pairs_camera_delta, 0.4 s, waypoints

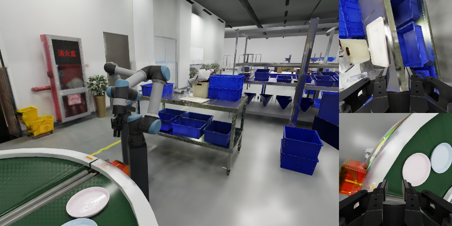R -291 115 984, -7 99 -11, -17 -12 -98, 27. L -47 -352 2151, 54 49 68, -48 85 -22, 30. Camera 659, 0 -96 -29

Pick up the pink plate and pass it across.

R: position x=-83 y=+14 z=+6 rotation rx=-2.3 ry=-0.9 rz=-0.1 grip=-1 | L: position x=-1 y=+2 z=+1 rotation rx=+0.0 ry=+0.0 rz=+0.2 grip=-1
